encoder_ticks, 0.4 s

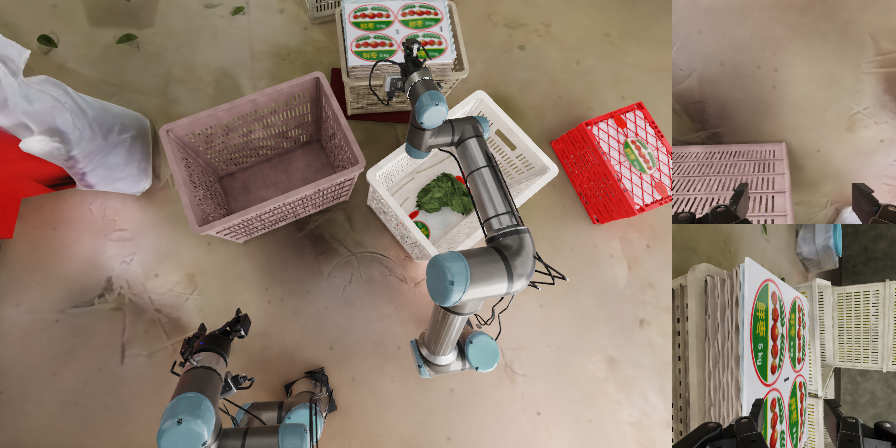R joints 78 -55 65 -166 -94 -268, 921 -368 432, 88 -25 -41, 40 -11 91, 55. L joints 73 -126 113 -103 -81 -16, 372 361 420, 46 2 -89, -3 100 1, 88. Camera 354 81 1186, 19 -9 -98, -35 -94 2
2937,1426,2789,158,980,-1003,55,2876,614,3331,879,1123,1861,88

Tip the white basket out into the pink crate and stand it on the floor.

2938,1422,2791,161,979,-1003,54,2876,614,3331,879,1123,1861,88
